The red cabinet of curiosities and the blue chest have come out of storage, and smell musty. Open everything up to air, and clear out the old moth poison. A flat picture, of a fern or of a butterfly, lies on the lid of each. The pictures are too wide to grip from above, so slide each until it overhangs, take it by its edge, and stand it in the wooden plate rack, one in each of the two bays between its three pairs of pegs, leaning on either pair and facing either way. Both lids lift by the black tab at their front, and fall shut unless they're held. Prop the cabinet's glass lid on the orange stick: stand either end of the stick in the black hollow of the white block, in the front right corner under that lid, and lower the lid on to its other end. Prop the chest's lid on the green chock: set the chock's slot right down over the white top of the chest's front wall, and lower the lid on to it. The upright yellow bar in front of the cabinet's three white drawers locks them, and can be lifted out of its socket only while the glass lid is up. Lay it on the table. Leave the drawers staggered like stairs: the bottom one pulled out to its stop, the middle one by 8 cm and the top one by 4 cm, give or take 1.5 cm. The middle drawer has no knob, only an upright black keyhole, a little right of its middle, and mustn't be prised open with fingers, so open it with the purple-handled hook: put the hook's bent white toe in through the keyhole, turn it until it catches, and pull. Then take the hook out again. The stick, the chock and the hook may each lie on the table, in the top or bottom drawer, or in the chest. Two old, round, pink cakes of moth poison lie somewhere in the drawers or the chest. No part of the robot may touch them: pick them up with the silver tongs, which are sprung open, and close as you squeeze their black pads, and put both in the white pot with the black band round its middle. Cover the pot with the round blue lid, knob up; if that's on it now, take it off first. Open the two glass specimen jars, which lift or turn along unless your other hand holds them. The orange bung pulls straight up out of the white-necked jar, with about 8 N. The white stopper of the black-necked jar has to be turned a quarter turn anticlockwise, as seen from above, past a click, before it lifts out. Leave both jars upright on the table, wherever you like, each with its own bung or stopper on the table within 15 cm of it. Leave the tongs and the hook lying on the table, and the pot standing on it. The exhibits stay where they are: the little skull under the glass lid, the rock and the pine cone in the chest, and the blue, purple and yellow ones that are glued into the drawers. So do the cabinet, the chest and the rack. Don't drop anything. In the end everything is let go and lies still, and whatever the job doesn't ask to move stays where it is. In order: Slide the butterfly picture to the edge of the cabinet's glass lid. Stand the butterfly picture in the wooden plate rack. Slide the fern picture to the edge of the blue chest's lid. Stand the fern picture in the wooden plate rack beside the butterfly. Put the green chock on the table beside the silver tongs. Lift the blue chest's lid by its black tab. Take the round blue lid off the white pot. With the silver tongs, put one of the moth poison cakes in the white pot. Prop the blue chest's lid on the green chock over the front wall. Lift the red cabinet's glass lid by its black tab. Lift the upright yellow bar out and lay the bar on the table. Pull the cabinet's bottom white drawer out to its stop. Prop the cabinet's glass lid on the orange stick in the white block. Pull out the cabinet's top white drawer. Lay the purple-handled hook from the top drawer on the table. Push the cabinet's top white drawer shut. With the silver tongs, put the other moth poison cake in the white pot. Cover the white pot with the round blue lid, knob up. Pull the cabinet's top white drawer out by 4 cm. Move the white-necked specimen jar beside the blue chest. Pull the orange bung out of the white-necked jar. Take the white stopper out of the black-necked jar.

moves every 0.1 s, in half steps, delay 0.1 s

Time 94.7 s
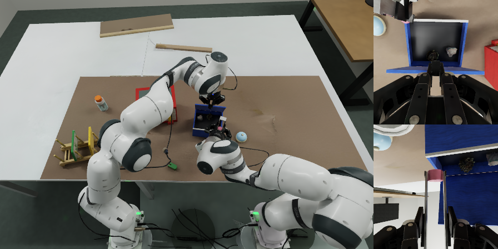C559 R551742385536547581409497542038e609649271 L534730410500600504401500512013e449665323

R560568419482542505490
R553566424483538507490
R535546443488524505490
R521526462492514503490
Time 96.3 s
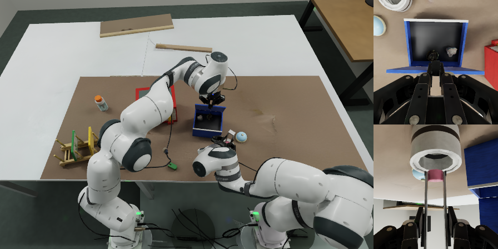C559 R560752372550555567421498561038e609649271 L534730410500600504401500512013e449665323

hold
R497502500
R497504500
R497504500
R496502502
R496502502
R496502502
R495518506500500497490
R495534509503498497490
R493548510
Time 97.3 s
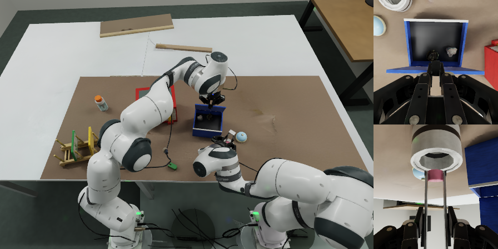C559 R560753372551555566421499561038e609649272 L534730410500600504401500512013e449665323

R491556510
R489558512
R488558513
R491556510
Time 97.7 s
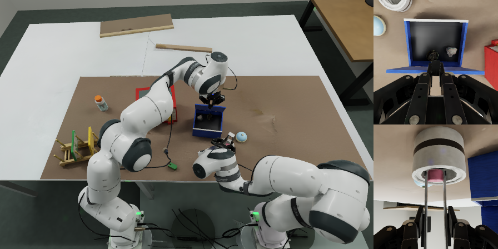C559 R560760372551555566421500561038e606649277 L534730410500600504401500512013e449665323

R493556507
R495542509
R493526510
R492514512
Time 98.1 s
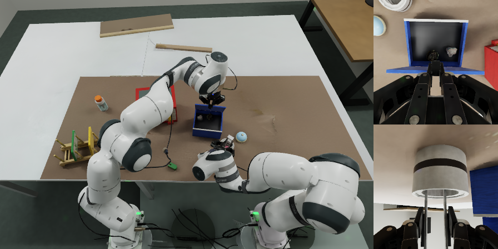C559 R561766371552555566421501561038e603649281 L534730410500600504401500512013e449665323

R491508513
R491506513
R491506513
R493506510
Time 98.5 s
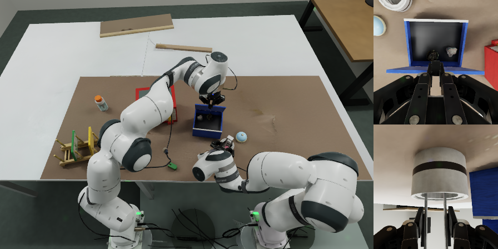C559 R560766372551554567421499561038e602649282 L534730410500600504401500512013e449665323

R496506507
R496504504
R497500503
R496498502
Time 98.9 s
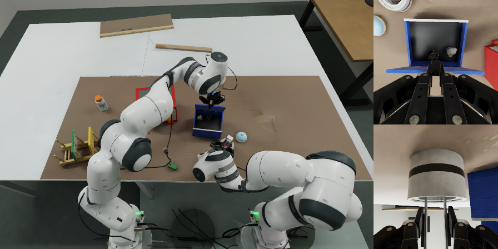C559 R560767373550554568420499560038e601649283 L534730410500600504401500512013e449665323

R496496502
hold
hold
hold
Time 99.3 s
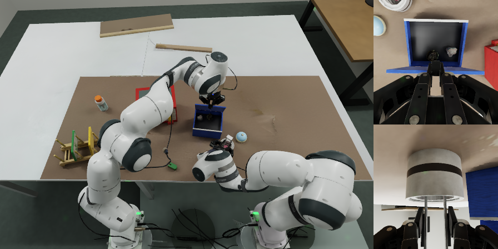C559 R559767373550554568420498560038e601649283 L534730410500600504401500512013e449665323

hold
hold
R501500499497500497514
R501500499499500499506
R501500499499500499506
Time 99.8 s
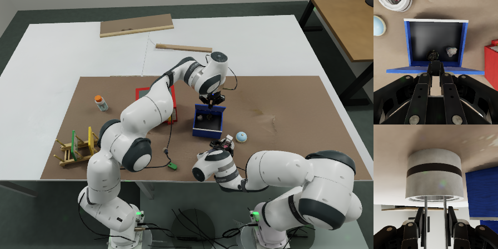C559 R559767373550554568420498560044e601649283 L534730410500600504401500512013e449665323

hold
hold
hold
hold
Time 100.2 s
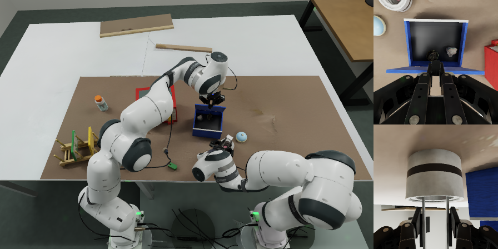C559 R559767373550554568420498560044e601649283 L534730410500600504401500512013e449665323

hold
hold
hold
hold
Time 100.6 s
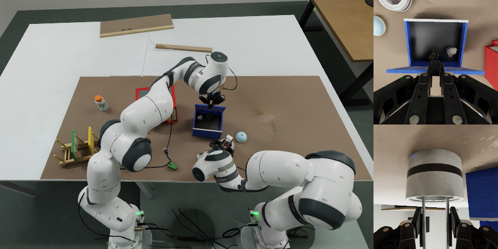C559 R559767373550554568420499560044e602649282 L534730410500600504401500512013e449665323

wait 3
R504476498
R507454495499500499500
R507432495
R510416495
R510408495
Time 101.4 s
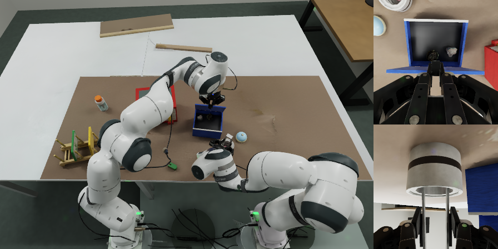C559 R559761373551555566420501560044e604649279 L534730410500600504401500512013e449665323

R511408494
R510414492
R510424492
R495454488493502510500
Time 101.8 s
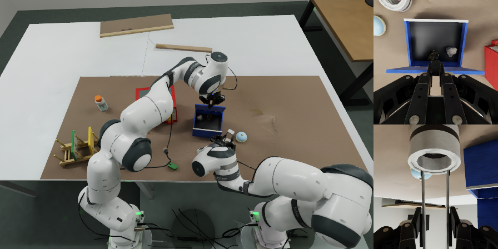C559 R559750373551554567420500560044e608649272 L534730410500600504401500512013e449665323

R482482484484506521500
R469506477475510534500
R459522477470512543500
R452532473464514549500
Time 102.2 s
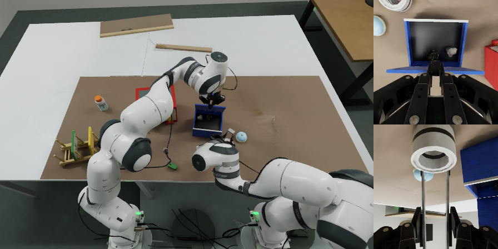C559 R556749370546567557424498565044e611649269 L534730410500600504401500512013e449665323

R450536469463514553500
R447540466462514554500
R446540464462514557500
R444542463460516559500
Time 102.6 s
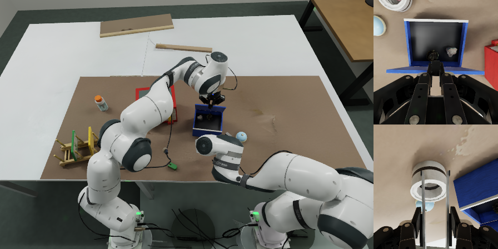C559 R548756365530588537431493572044e614649271 L534730410500600504401500512013e449665323

R443544462460516559500
R444548463459516557500
R444550463459516557500
R443552465460518556500
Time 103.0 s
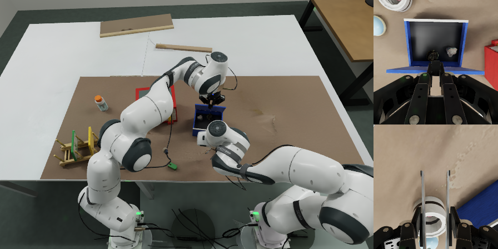C559 R539761360503599514441491580044e616648275 L534730410500600504401500512013e449665323

R444552466460518556500
R445552469460518556500
R446552470460518553500
R454556477464518549500
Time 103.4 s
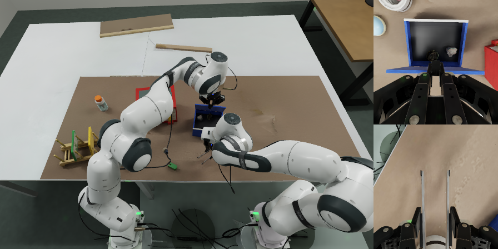C559 R530767354473596491451494587044e615648281 L534730410500600504401500512013e449665323

R458562481467516543500
R473566491479514529500
R484568499487512518500
R494558503495510509500
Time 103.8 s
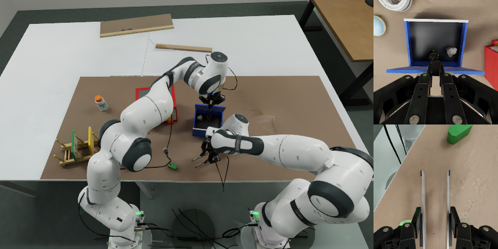C559 R524774352454586479458499591044e611648289 L534730410500600504401500512013e449665323

R499546501497508506500
R504538501499506501500
R508532500499506501500
R510524501
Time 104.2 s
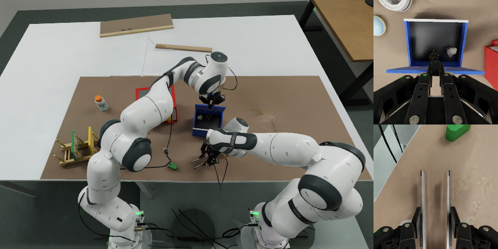C559 R523779351451584478460501592044e607649292 L534730410500600504401500512013e449665323

R509518502
R509514502
R509512502
R509510502
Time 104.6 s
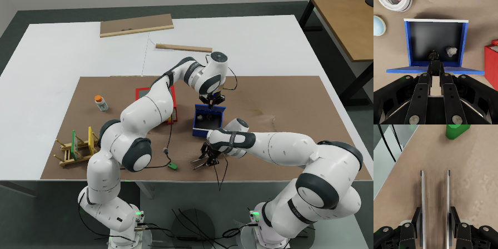C559 R523780351450584478460501592044e606649293 L534730410500600504401500512013e449665323

R509510502
R508510500
R507508498
R506506497
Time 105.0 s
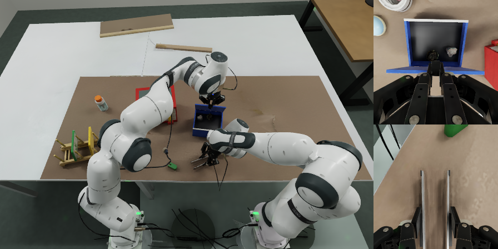C559 R524782351450584479461500592044e606649293 L534730410500600504401500512013e449665323

hold
hold
hold
hold
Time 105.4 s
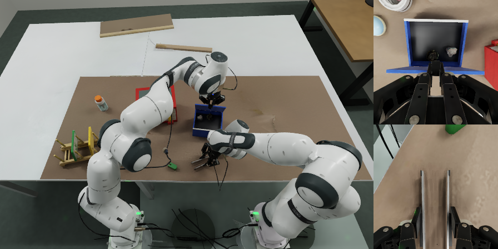C559 R524782351451584479461500592044e606649293 L534730410500600504401500512013e449665323

hold
R500498500500500500523
R500498500500500500523
R500498500500500500522
R500498500500500500509
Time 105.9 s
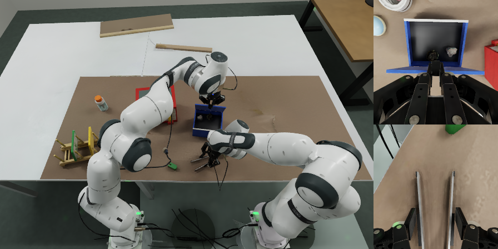C559 R524782351451584479461500592068e606649293 L534730410500600504401500512013e449665323

hold
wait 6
R507474498
R512452495497502500500
R512432495497508497500
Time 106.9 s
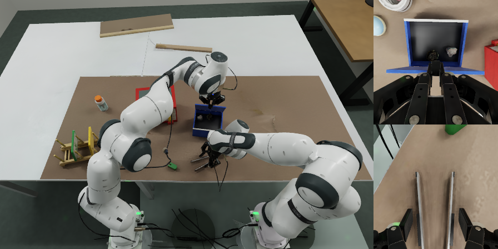C559 R524781352450584480461499592067e608649292 L534730410500600504401500512013e449665323

R511420491496514496500
R481440485495530493474
R451466480495546490474
R424494480495558485475
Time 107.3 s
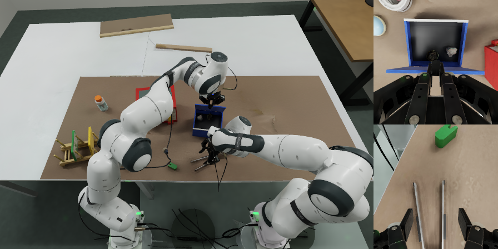C559 R521770353449585486474500596049e612648287 L534730410500600504401500512013e449665323

R404514481495564482492
R391522480495570482500
R389528486493570483500
R413528494495552488500
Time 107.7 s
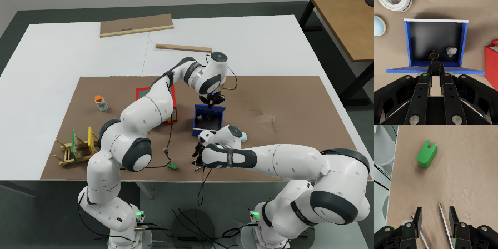C559 R507770349453588502507502600042e608648286 L534730410500600504401500512013e449665323

R418526498494548489500
R438522506495538490500
R434520505497540492500
R439518502495536493500
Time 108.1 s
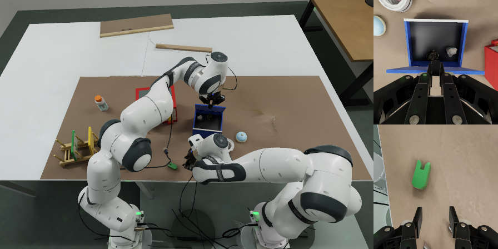C559 R497771348458590510528502596042e601649288 L534730410500600504401500512013e449665323

R431516486500534494500
R445514486498524496500
R438512473501522496500
R451512480500518497500
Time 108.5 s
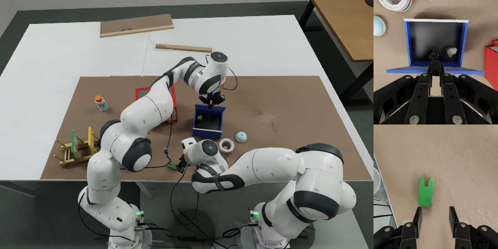C559 R489771344462591517541501591042e597650289 L534730410500600504401500512013e449665323

R464514489500512497500
R479516500499508499500
R488516505497506497500
R490516505
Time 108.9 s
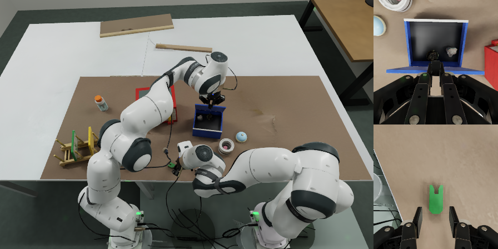C559 R486771343462591518544501590042e596650290 L534730410500600504401500512013e449665323

R490514505
R492514503
R493514505
R496510502
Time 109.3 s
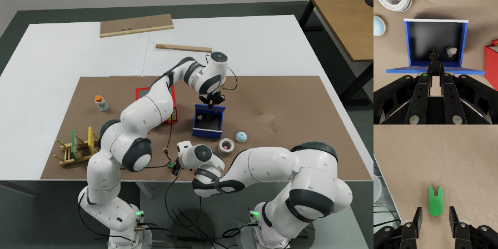C559 R486772344463591518546501589042e595650291 L534730410500600504401500512013e449665323

R497506500
hold
hold
R504498498
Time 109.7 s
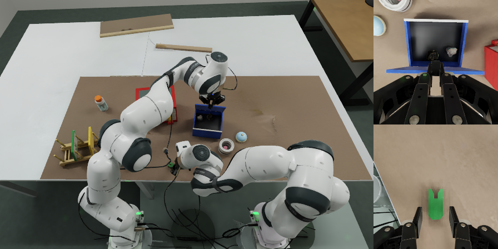C559 R485773344463591518546501589042e593651292 L534730410500600504401500512013e449665323

R506498497
R506498500
R504496498
R504496498
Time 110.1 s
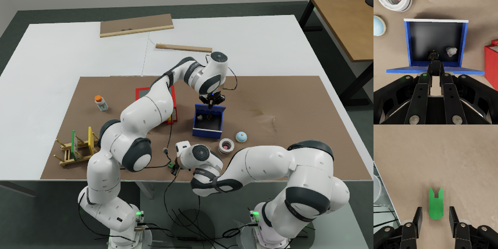C559 R485773344464591518546501589042e593651292 L534730410500600504401500512013e449665323

R503496500
R503496500
R496510502
R490526505501502501500
R485540505
R481552507
R482556511
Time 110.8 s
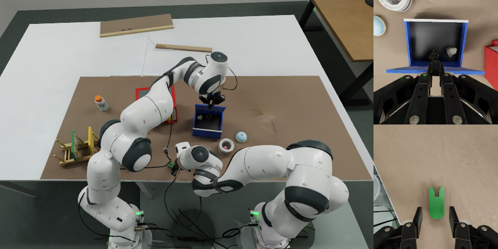C559 R485776343465592518546500589042e592651293 L534730410500600504401500512013e449665323

R486556512
R488542511
R485528508
R485514505
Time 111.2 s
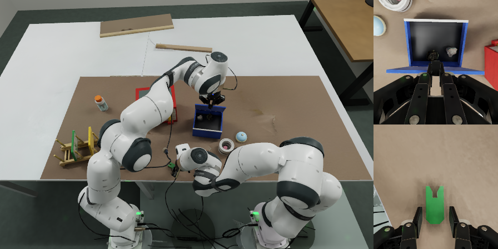C559 R485782344465592518547500588042e588653296 L534730410500600504401500512013e449665323

R483508504
R486508504
R487508502
R490510502
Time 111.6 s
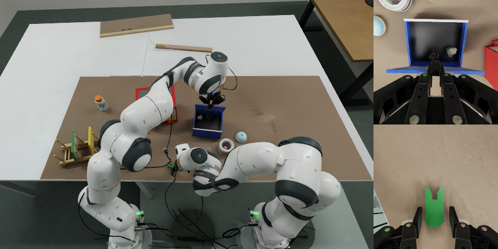C559 R484782345464591519547500588042e587653297 L534730410500600504401500512013e449665323

R492508500
R494504500
hold
hold
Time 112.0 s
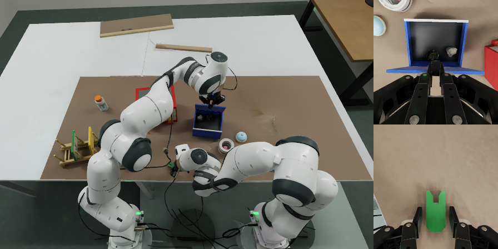C559 R483783345463591519546501589042e586654298 L534730410500600504401500512013e449665323

hold
hold
R503498500501500499460
R503500500500500497460
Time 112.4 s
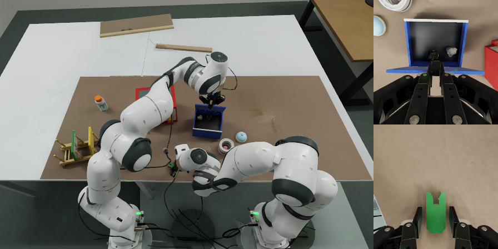C559 R483783345463591519546501589040e586654298 L534730410500600504401500512013e449665323

R501500499500500497460
R501500499499500499475
R501500499499500499475
R503500500499500499475
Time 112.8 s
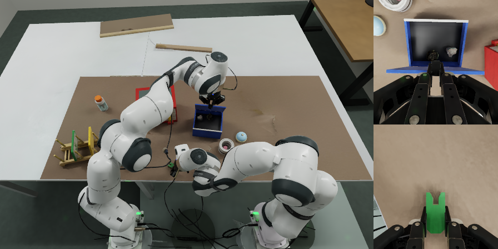C559 R483783345463591519546500589025e586654298 L534730410500600504401500512013e449665323

hold
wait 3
R508478500
R513456501500498497490
R523432510494506500490
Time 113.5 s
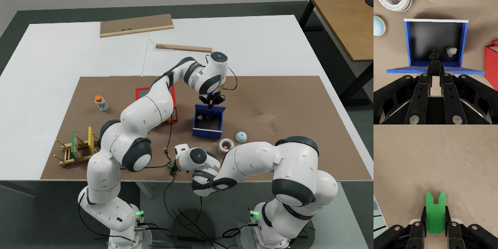C559 R483782345464592518547501588025e587653297 L534730410500600504401500512013e449665323

R532414518489514503490
R542416525478526507490
R551426530469536510490
R554436533461542513490
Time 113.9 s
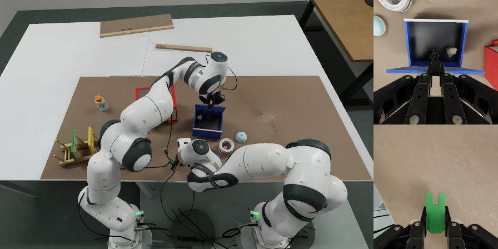C559 R488771349463592510560515578025e595651292 L534730410500600504401500512013e449665323

R556442534457546515490
R557444538453550517490
R559444542451554518490
R559446545451556518490
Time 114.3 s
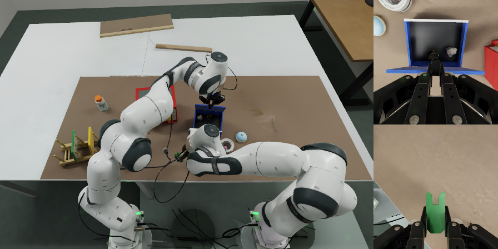C559 R494765353458591498574536557025e600649289 L534730410500600504401500512013e449665323

R559448545450558517490
R560452544448558515490
R560454544448560515490
R560458547448560515490
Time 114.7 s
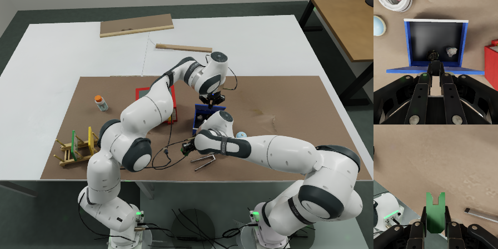C559 R502758359448584488581554524024e605648288 L534730410500600504401500512013e449665323

R562462545447562514490
R563468546446562515490
R565474548444562514490
R568480548444560514490
